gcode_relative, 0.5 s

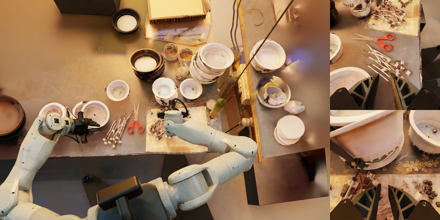R 376 -308 36, 45 -18 -88, -37 -93 0, 12. L 417 65 128, -11 -60 -79, -98 18 0, 18. Camera 5 -115 1377, 28 -12 -95, -39 -92 0

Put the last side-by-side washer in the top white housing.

T1 G91 G1 X26.2 Y-11.2 Z-13.8 A0.7 B1.3 C0.2 S10.2
T2 G91 G1 X0.0 Y0.0 Z0.0 A0.0 B0.0 C0.0 S18.1
